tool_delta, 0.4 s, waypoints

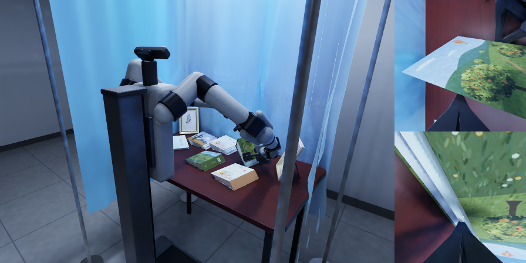R 343 601 1185, -2 72 70, -15 -69 71, 0. L 299 490 1266, 57 82 -6, -61 38 -70, 0. Camera 626, 0 34 94, 100 0 0

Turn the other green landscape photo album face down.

R494488485503499498500 L549504502500499500500
